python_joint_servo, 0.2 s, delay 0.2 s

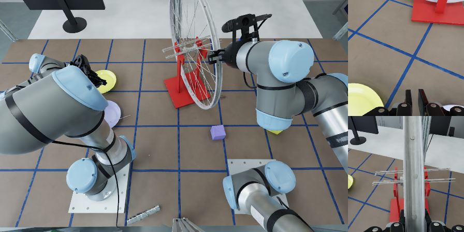R joints 106 -126 118 -135 -87 -3, 358 -116 491, 72 26 -64, 35 -94 0, 24. L joints -49 -89 -125 -66 52 106, 484 399 169, 28 -56 -78, -89 -45 0, 13. Camera -114 24 942, 46 0 -89, 0 -100 0
right.servo_j([1.859, -2.200, 2.062, -2.350, -1.517, -0.052])
right.gripper.move(0.024)
left.servo_j([-0.854, -1.552, -2.174, -1.153, 0.905, 1.851])
left.gripper.move(0.013)

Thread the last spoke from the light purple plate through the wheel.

right.gripper.move(0.000)
left.servo_j([-0.447, -1.639, -2.272, -1.368, 1.027, 2.378])
